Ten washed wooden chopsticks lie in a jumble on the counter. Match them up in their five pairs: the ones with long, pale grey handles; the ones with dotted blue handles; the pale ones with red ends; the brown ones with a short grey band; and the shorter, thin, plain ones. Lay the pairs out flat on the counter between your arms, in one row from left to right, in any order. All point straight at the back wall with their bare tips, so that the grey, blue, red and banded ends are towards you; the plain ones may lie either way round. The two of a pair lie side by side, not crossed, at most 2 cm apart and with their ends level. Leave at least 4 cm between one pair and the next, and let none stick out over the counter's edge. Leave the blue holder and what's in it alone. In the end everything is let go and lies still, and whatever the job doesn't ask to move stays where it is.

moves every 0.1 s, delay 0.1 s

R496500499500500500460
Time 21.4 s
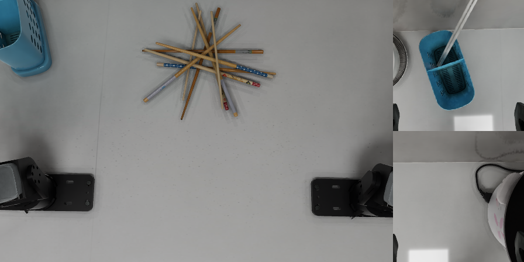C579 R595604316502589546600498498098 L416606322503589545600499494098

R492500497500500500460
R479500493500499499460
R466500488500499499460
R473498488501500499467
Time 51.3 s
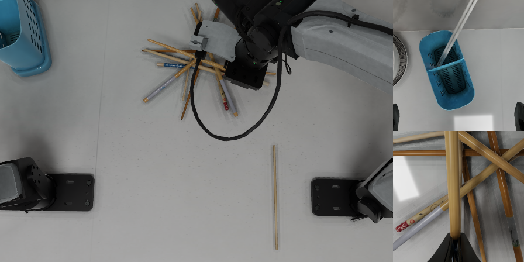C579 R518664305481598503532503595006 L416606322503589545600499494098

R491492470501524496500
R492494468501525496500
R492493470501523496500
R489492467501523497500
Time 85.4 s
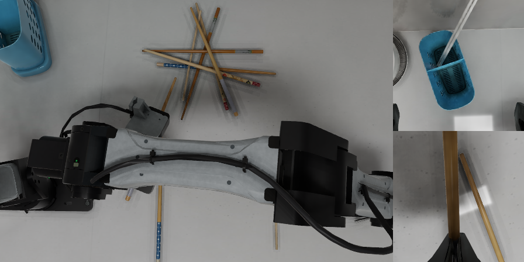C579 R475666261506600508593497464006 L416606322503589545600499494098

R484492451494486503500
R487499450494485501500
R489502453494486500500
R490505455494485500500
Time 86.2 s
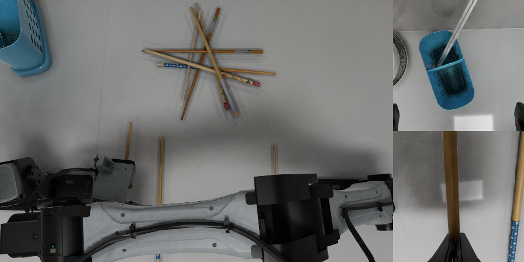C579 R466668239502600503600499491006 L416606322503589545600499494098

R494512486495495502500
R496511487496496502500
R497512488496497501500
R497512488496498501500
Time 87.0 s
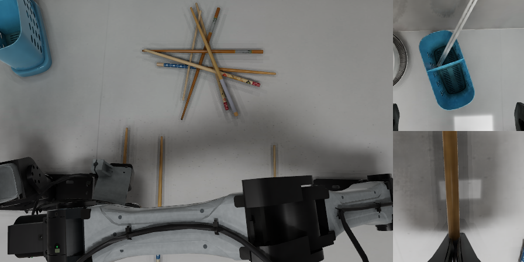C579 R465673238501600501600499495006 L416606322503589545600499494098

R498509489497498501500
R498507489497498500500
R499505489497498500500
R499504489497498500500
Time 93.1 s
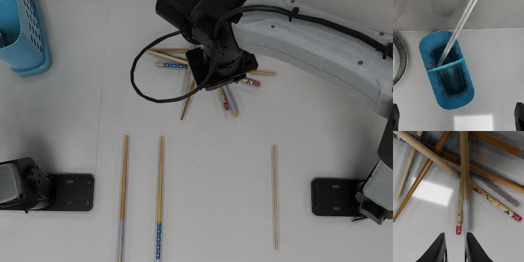C579 R512660301502600496594500533018 L416606322503589545600499494098

R505497507504498503500
R503499505504499503500
R503500504503499503500
R502498504504499503500
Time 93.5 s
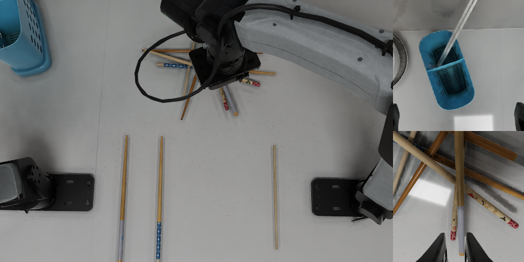C579 R513662302502600496594500535018 L416606322503589545600499494098

R501497505504499503500
R502496504503500503500
R502495504503500502500
R503494504503500502500
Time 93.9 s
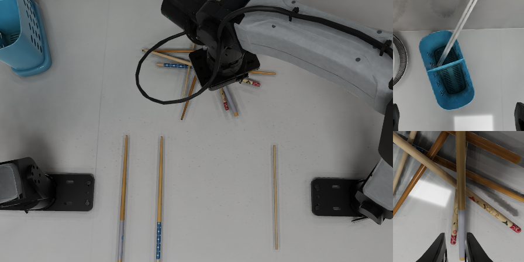C579 R513663302501600497594500535018 L416606322503589545600499494098

R503494504503500502500
R503494503503500502500
R503494503503500502500
R503494503503500502500
R503494503503500502500
R503494503503500502500
R502494504503500502500
R502494504
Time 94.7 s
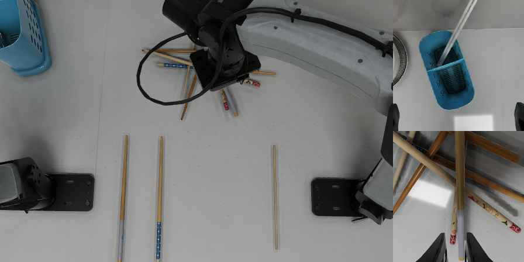C579 R513663302501600497593500536018 L416606322503589545600499494098

R501497503
R501499502
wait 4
R501502501
R501504501
R501512502
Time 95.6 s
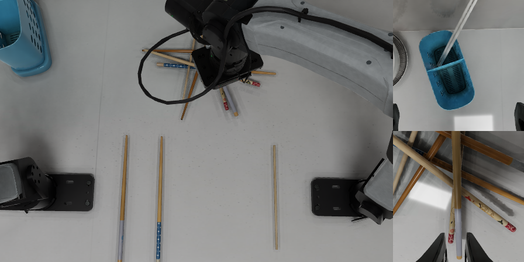C579 R514662303500600499593501536018 L416606322503589545600499494098

R500516502
R500516502
R499516502
R498516502
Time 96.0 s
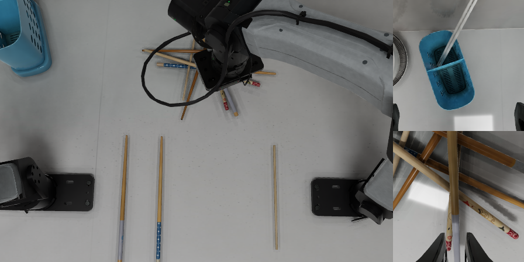C579 R514665303499600499593501535018 L416606322503589545600499494098

R499516501
R499517501
R499517500
R500517500
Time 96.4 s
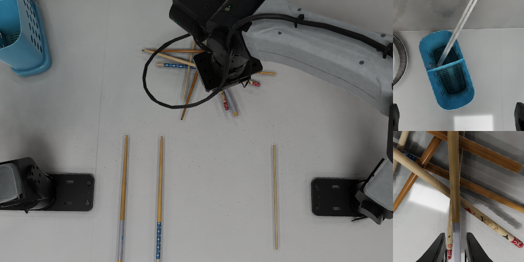C579 R514667303498600501593502536018 L416606322503589545600499494098

R500518500
R501516499
R501514499
R501511499
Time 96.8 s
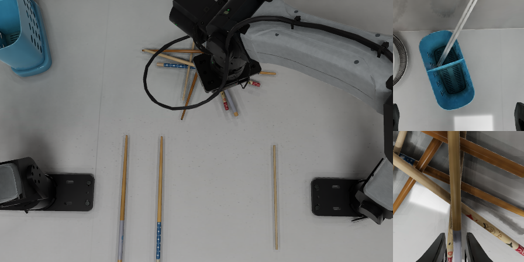C579 R514669303498600501593502536018 L416606322503589545600499494098

R501510499
R501510499
R501510499
R502510499
R501510499
R502510499
R501510499
R501510499
R501510499
R501510499
R501510499
R501509499
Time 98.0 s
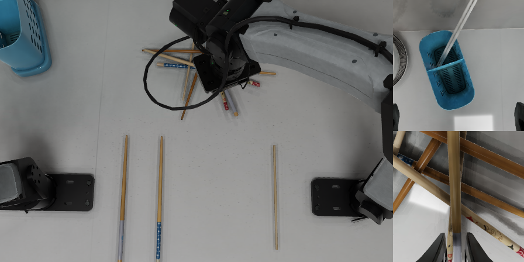C579 R514670303498600500593501536018 L416606322503589545600499494098

R500504499
hold
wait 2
R500500500500499500495
R500500500500499500495
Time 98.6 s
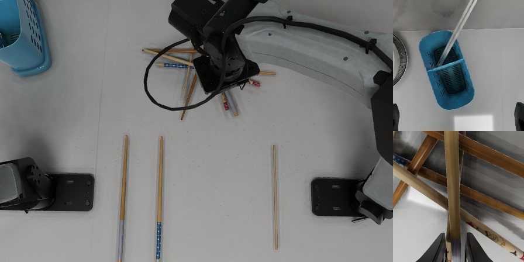C579 R514672303500600499593501536017 L416606322503589545600499494098

R500500500500499500494
R500500500500500500495
R500500500500500500495
R500500500500500500495
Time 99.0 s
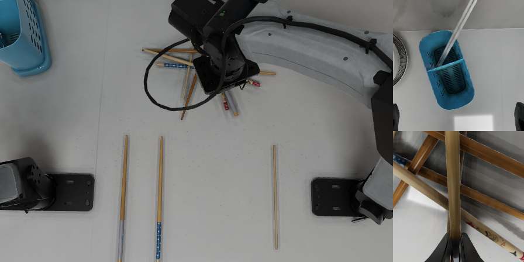C579 R514672303500600499593501536008 L416606322503589545600499494098

R500500500500500500495
R500500500500500500495
R500500500500500500495
R500500500500500500507
hold
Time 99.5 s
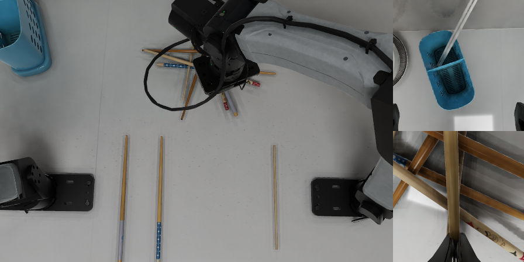C579 R514672303500600499593501536006 L416606322503589545600499494098

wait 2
R499498500
R499496501501500501500
R498488501
R498480501
R497471500
R496464500
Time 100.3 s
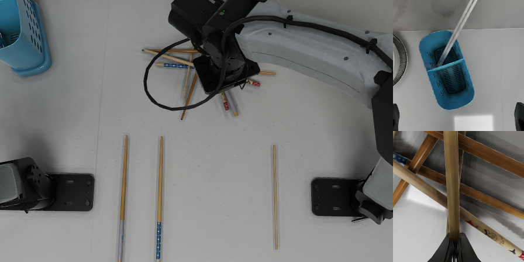C579 R514671303500600499593500536006 L416606322503589545600499494098

R491466489501503502500
R487468478501506501500
R481476467501508501500
R476481460500508501500
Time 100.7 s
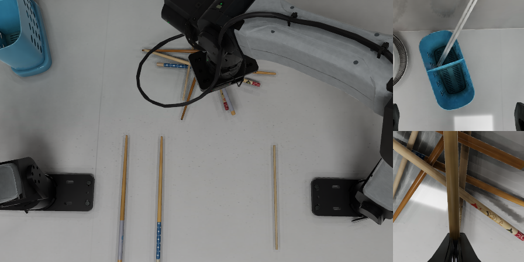C579 R512665301500600499594500534006 L416606322503589545600499494098

R476485461501509502500
R476485463501510502500
R475486463501511503500
R473486463501511503500
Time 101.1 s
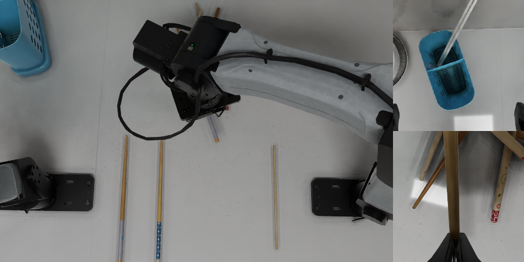C579 R504664288501600499595499530006 L416606322503589545600499494098

R481488474501509502500
R481491473500510501500
R481494470500510500500
R477496464499510500500
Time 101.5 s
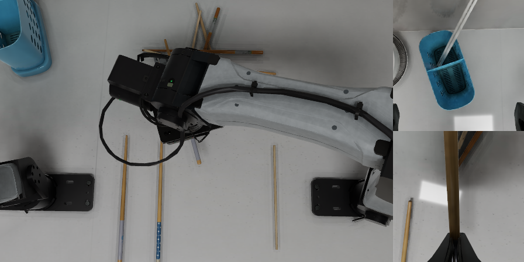C579 R497661279499600500597501524006 L416606322503589545600499494098

R482497470499507500500
R483497471499508500500
R482496469499509499500
R477496463499510500500
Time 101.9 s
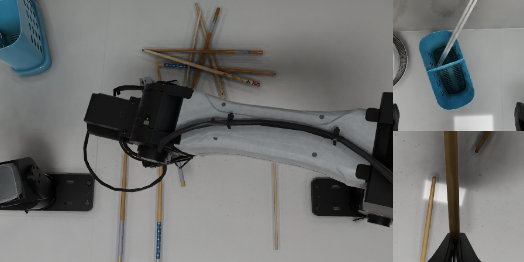C579 R491662269499600500598501520006 L416606322503589545600499494098

R482496468499507500500
R485496468499508499500
R484496468499509499500
R479496463499510499500
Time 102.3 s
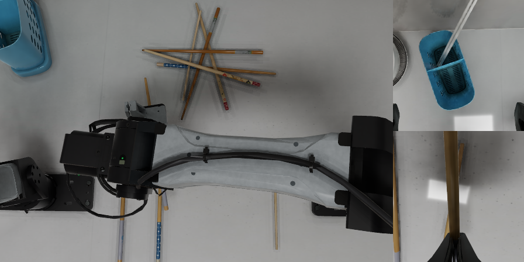C579 R484661260499600500599501515006 L416606322503589545600499494098

R485497469499507499500
R486499468499507498500
R486500468499508498500
R481501463499509498500
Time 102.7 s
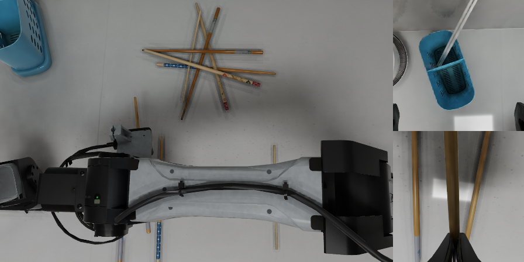C579 R477662250499600500599501510006 L416606322503589545600499494098

R482508460499510498500
R486512463499510498500
R492513472499509497500
R496515483499508498500
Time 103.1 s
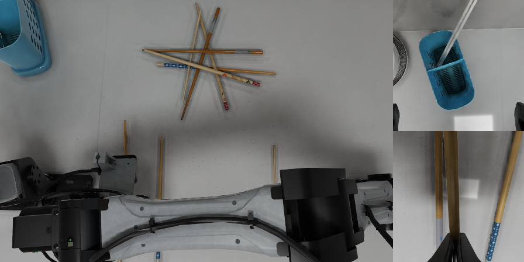C579 R470665239499600500600501504006 L416606322503589545600499494098

R497514490499506499500
R498514492499505500500
R500514492499503499500
R502516493499502498500
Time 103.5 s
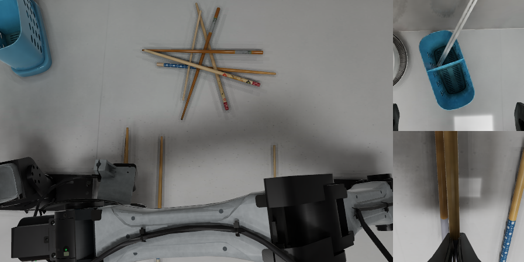C579 R468669237499600500600501499006 L416606322503589545600499494098

R502515493
R503514493
R503513493
R503513494
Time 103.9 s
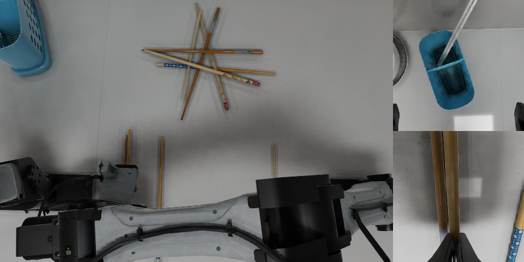C579 R468672237499600500600501498006 L416606322503589545600499494098

R503512494
R503512493
R503509493
R504507493
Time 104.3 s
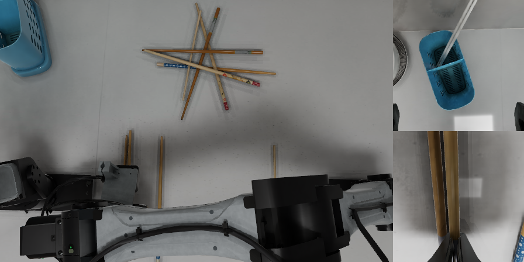C579 R468675237499600500600501498006 L416606322503589545600499494098

R504505494
R505504494
R504504494
R504504494
R504504494
R505504494
R505504494
R504503494
R504503495
R504503495
R504503495
R504503495
R503503495
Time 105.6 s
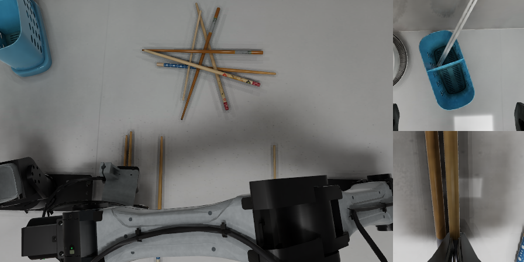C579 R468675237499600500600501498006 L416606322503589545600499494098

R503503495
R503502496
R503502497
R503501497
R503501497
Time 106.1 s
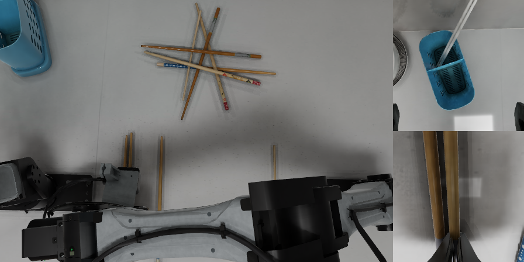C579 R468676236499600500600501498006 L416606322503589545600499494098

R503501497
R503501497
R503501497
R503501497
R503501497
R502501498
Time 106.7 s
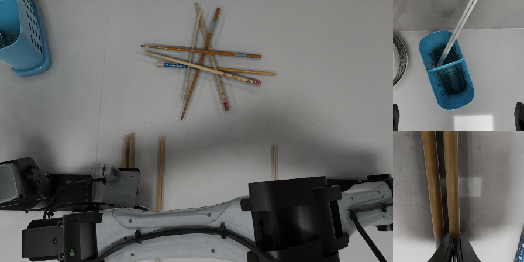C579 R468676236500600499600500497006 L416606322503589545600499494098

R502501499
hold
hold
hold
R502501501500500499514
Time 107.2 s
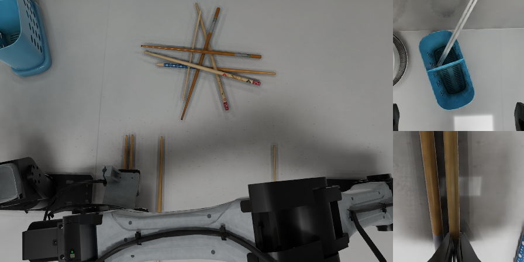C579 R468676235500600499600500497007 L416606322503589545600499494098

R501501501500500499505
hold
R501500501500500500495
hold
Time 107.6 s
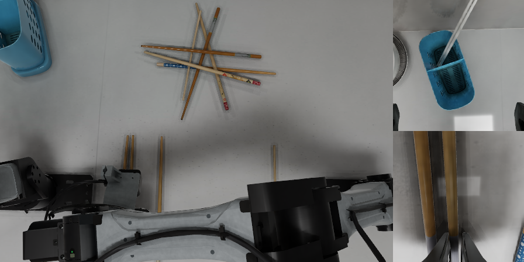C579 R469676235500600499600500497012 L416606322503589545600499494098

hold
R498497501
R497495501
R495493500
R496485500
R496476500
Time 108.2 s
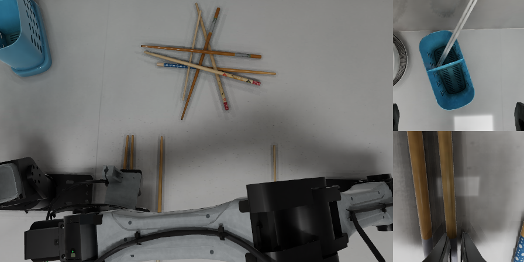C579 R469676235501600499600499497012 L416606322503589545600499494098

R496466501500499503500
R497460503500498502500
R503458512499490502500
R508456521499483502500
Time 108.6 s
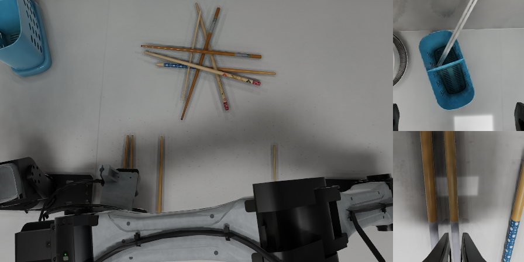C579 R469671235502600499600498498012 L416606322503589545600499494098

R515463532499477502500
R518466542499476503500
R518471542499478504500
R517477540499477504500
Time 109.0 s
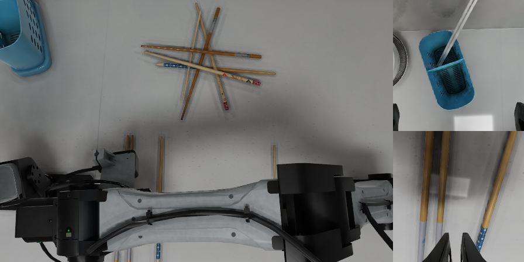C579 R474664244504600498599496516012 L416606322503589545600499494098

R516482539499476504500
R513484537499476505500
R512484540499476506500
R511483541499476507500
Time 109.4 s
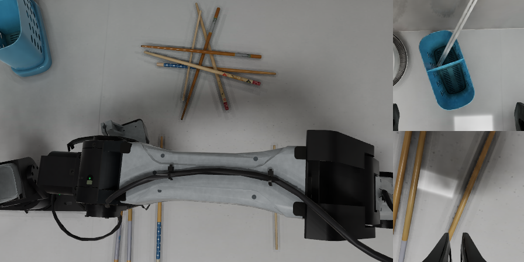C579 R481663255507600497594494534012 L416606322503589545600499494098

R511483539499477507500
R512484541500476507500
R512484541500475507500
R512485540500476507500
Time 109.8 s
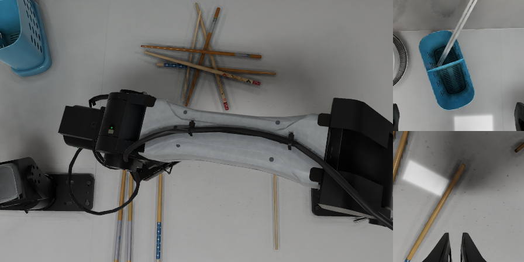C579 R488663267508600495586496551012 L416606322503589545600499494098

R512484541500476507500
R513485542501475507500
R513485540501476507500
R514485542501475507500
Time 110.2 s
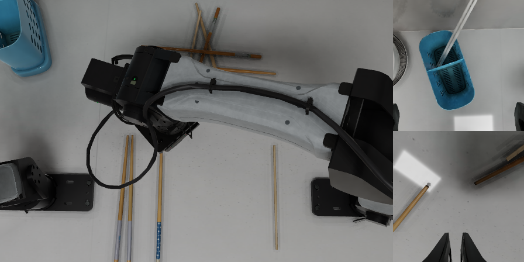C579 R494663280508599494574498567012 L416606322503589545600499494098

R514485543502475506500
R514485542502475506500
R515485543503475505500
R516485544503474505500
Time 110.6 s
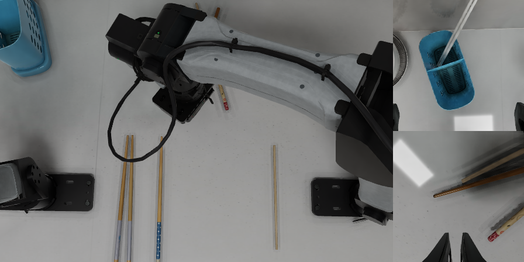C579 R500663291508599493560501580012 L416606322503589545600499494098

R515485543503476505500
R515485545503475504500
R515485546504475504500
R514488544503475503500
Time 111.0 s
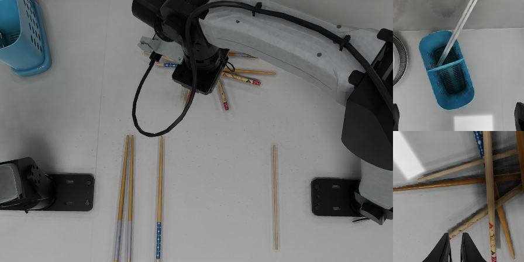C579 R506661303506600494543503590012 L416606322503589545600499494098

R514493539502476502500
R512495533502477501500
R510494527502479501500
R508493524502482501500
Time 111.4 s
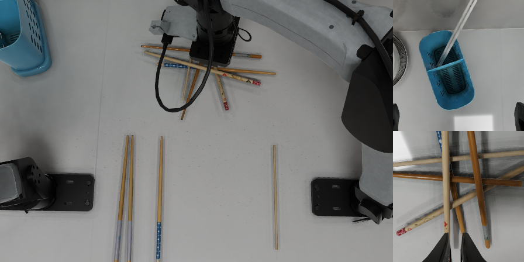C579 R511661314506600495524503597012 L416606322503589545600499494098

R504492518502487501500
R503495516502488501500
R503497514502489501500
R503498513502490502500
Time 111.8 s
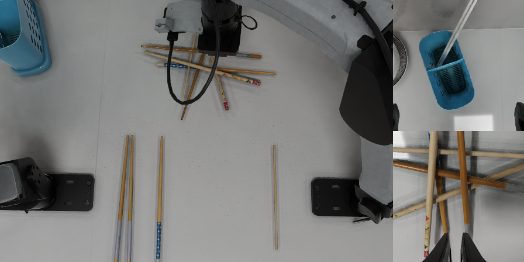C579 R513661317507600496511503599012 L416606322503589545600499494098

R502500513503493502500
R500502511503496502500
R500504509503497502500
R500504507
